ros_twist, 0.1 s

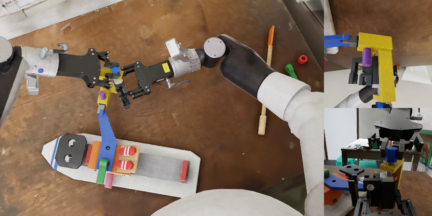R 477 -40 138, 9 100 3, 99 -9 6, 46. L 485 -28 228, -28 -81 -52, 95 -32 -1, 19. Camera 154 5 979, 25 -12 -96, -44 -90 0

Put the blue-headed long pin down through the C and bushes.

right_twist: {linear: {x: 0.000, y: 0.000, z: 0.000}, angular: {x: 0.00, y: 0.00, z: 0.00}}
right_gripper: {position: 0.001}
left_twist: {linear: {x: 0.001, y: 0.007, z: -0.017}, angular: {x: 0.07, y: 0.01, z: 0.03}}
left_gripper: {position: 0.032}
